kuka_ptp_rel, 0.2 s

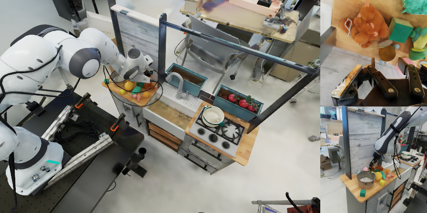R joints -4 70 7 -82 10 173 -37, 747 31 35, 34 11 -93, -42 91 -5, 55. Camera 134 -515 926, 44 29 -85, 56 -83 0

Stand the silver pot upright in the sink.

PTP_REL {A1 2.20, A2 -7.43, A3 -1.03, A4 -7.02, A5 0.42, A6 -1.30, A7 3.46}
GRIP(47.1)
